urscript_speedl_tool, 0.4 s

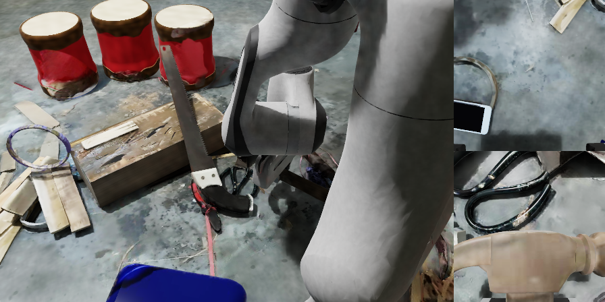R 116 649 603, 0 100 0, 59 0 81, 27. L -502 430 206, 2 100 -5, 85 1 52, 78. Camera 729, -1 69 72, 100 2 0

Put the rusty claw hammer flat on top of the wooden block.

speedl(in_tool([0.069, -0.022, -0.087, 0.00, 0.00, 0.25]), a=5) # right
rq_move(255) # right
speedl(in_tool([0.000, 0.000, 0.000, 0.00, 0.00, 0.00]), a=5) # left
rq_move(0) # left
